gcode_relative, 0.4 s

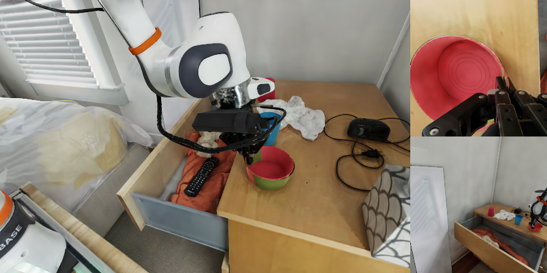R 443 -277 39, 0 -23 -97, -2 97 -23, 5. Camera 59 -421 423, 65 47 -59, 53 -85 -9

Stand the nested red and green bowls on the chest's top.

G91 G1 X-0.7 Y2.3 Z6.9 A0.3 B0.4 C-0.1 S25.5
